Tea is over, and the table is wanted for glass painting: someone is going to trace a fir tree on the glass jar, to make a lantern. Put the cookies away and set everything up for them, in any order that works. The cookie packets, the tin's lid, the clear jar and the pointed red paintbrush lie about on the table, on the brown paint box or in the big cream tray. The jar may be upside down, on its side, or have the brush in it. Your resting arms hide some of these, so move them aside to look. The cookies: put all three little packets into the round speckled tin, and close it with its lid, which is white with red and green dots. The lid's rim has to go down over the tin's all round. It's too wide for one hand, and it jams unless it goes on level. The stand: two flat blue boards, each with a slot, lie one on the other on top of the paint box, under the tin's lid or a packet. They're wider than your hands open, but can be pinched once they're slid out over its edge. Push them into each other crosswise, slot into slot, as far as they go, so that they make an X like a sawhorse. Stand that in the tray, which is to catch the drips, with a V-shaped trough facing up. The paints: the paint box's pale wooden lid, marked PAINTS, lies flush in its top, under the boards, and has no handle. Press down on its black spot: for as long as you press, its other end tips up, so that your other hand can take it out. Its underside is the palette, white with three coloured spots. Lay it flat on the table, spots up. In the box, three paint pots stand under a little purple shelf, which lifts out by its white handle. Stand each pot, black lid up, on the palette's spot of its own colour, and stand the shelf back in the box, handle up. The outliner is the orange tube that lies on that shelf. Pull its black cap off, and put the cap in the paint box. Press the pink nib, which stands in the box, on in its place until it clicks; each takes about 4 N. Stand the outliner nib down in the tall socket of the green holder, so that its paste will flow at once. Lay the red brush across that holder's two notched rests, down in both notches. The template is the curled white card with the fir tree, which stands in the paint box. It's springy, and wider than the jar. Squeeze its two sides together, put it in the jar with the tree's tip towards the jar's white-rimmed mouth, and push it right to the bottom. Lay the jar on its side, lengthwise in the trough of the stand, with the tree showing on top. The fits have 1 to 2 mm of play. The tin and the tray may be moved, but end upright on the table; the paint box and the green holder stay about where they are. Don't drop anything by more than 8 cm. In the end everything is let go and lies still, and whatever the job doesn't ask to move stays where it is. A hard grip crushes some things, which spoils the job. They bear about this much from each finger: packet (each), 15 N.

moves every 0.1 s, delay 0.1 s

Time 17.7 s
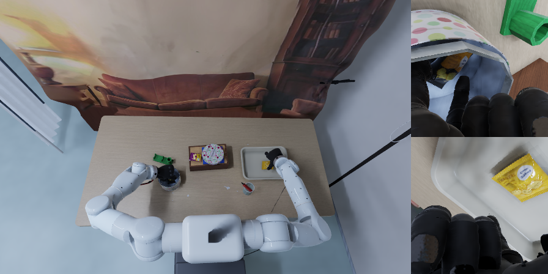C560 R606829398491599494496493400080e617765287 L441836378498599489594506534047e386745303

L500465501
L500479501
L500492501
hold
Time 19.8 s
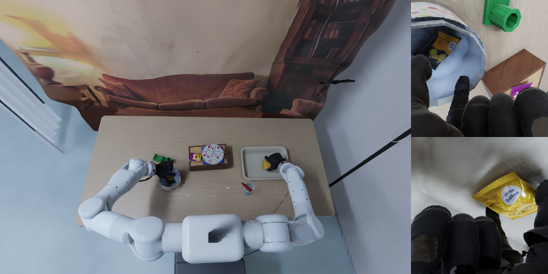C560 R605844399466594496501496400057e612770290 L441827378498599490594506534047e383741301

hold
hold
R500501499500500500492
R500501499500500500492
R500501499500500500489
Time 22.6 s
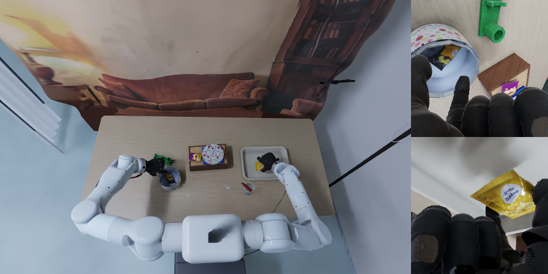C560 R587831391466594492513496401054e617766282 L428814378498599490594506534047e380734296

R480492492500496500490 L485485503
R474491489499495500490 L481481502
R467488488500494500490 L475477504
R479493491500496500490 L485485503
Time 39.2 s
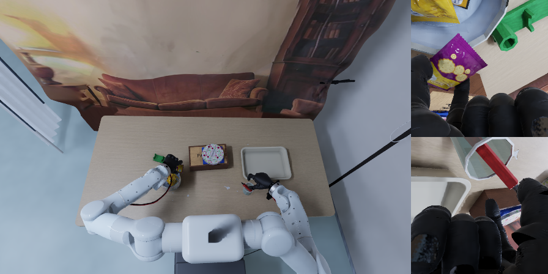C560 R563821359415552491500484401037e608767251 L452824385533594491521501598045e383744297

L476504480500499500490
L469507476
L482505484
L484510485499499500490
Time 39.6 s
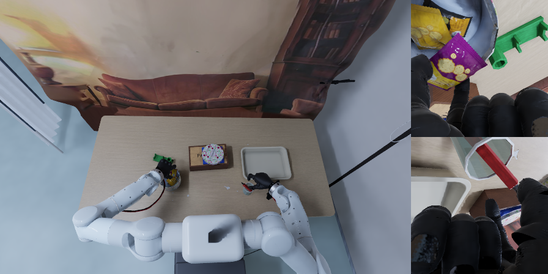C560 R563821359415552491500484401037e608767251 L443825379533594492520501598045e380739290

L483514485
L482516485
L490515492499499501493
L497516496
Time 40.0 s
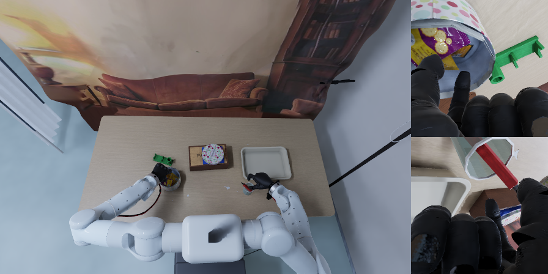C560 R563821359415552491500484401037e608767251 L438830374533594493519501598029e379738288

L500511498
L500500500
L500500500
hold
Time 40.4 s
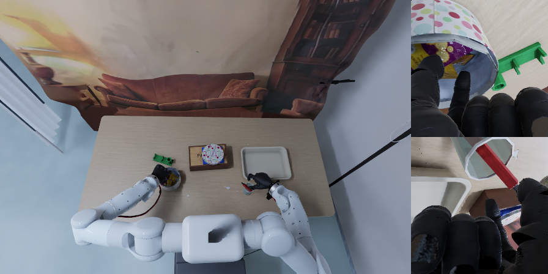C560 R563821359415552491500484401037e608767251 L438831374533594493519501598029e379739288

L500502498
L500502498500500500524
L500502499500500500524
L500502498500500500511
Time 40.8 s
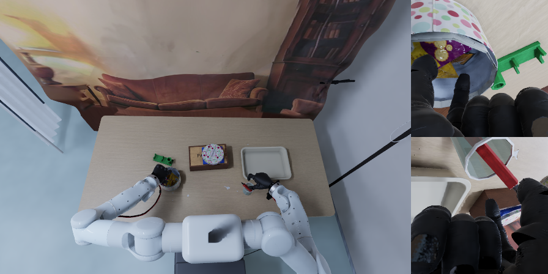C560 R563821359415552491500484401037e608767251 L438832374533594493519501598048e379739288

hold
hold
hold
hold
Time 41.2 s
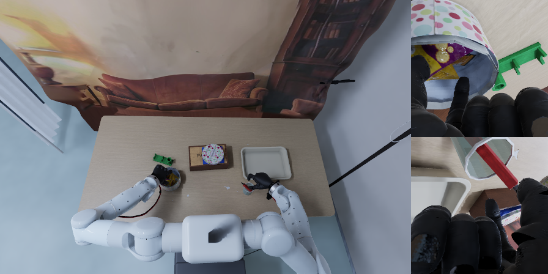C560 R563821359415552491500484401037e608767251 L438832374533594493519501598050e379738287

L500489499
L500478497
L500482500
L501493501
hold
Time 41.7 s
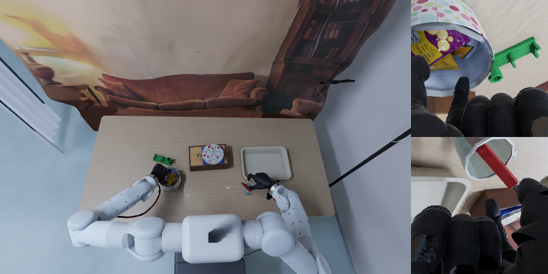C560 R563821359415552491500484401037e608767251 L438827373533594493519501598050e378736286

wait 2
R497501500500500499500
R493502501500500498500
R488506500
R486509500
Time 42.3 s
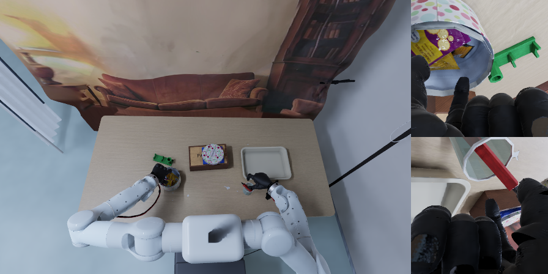C560 R561822359416554491500484401037e607768251 L438827373533594493519501598050e378736286

R485511500
R486511500
R492507499500500500469
R497502500500500500469
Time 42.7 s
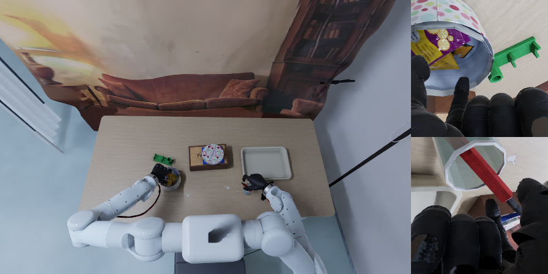C560 R556826359416554491500484401013e605770251 L438827373533594493519501598050e378736286

R500500500500501499495
hold
hold
hold
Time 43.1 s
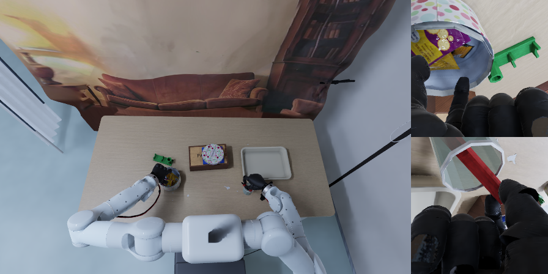C560 R556826359416554492499484401011e605770251 L438827373533594493519501598050e378736286

R500491499
R500481499
R501474501
R501474501
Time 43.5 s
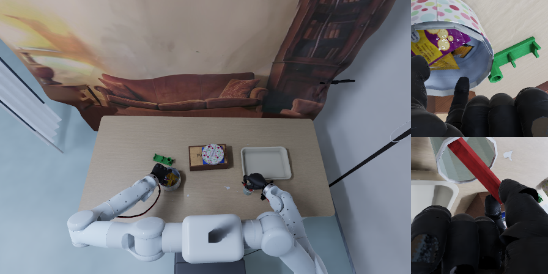C560 R556820359416554492499483401011e606768250 L438827373533594493519501598050e378736286

R500475500
R500475500
R500475500
R500474501
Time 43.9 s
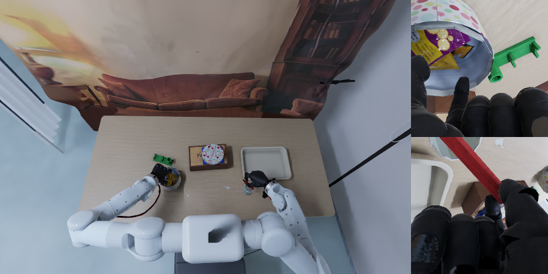C560 R556810359416554492499483401011e608766249 L438827373533594493519501598050e378736286

R500484500
R500494500
hold
hold
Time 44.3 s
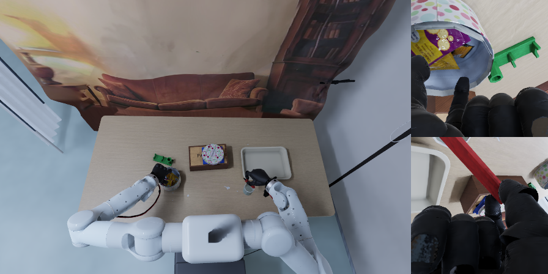C560 R556806359417554492499484401011e609765251 L438827373533594493519501598050e378736286

hold
R487496507497499500500
R475492514494498499500
R467487517494496499500
R466487517494496499500
R466487518494497498500
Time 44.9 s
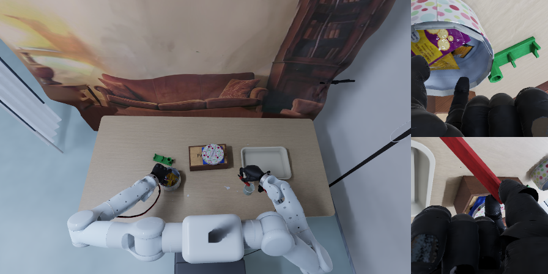C560 R545803364418555484501473404011e612768263 L438827373533594493519501598050e378735286

R466487518494497498500
R466487518495496499500 L497488501504503501500
R468488519495497499500 L494476501509506502500
R468488519494497498500 L493470502511507503500
